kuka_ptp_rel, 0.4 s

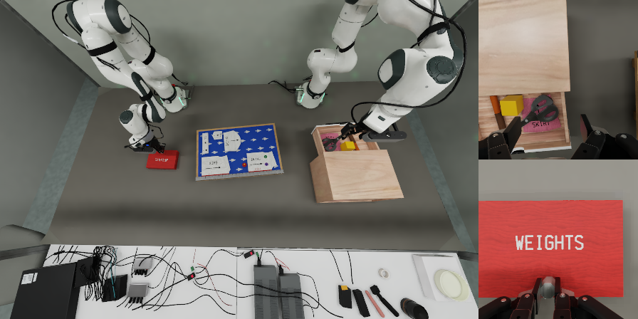R joints 2 2 -5 -158 0 167 1, 418 -540 65, 11 0 -99, -4 -100 -1, 19. L joints -12 -12 9 -115 2 104 -3, 502 505 396, 0 0 -100, 0 -100 0, 72. Camera 833 38 1054, -33 -4 -94, 0 100 -4

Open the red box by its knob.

R: PTP_REL {A1 -0.76, A2 -5.77, A3 0.25, A4 -1.72, A5 -2.37, A6 2.46, A7 1.57}
R: GRIP(0.4)
